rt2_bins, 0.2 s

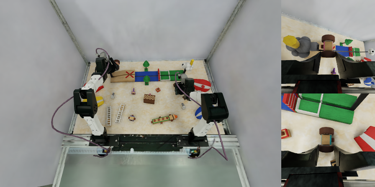R 408 -264 32, 75 16 -65, 21 -98 0, 51. L 537 249 177, 87 -23 -44, 1 -87 49, 51. Camera -156 12 972, 49 4 -87, 1 -100 -4

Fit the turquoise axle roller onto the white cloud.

0 127 128 146 128 129 128 227 128 128 128 128 128 128 226
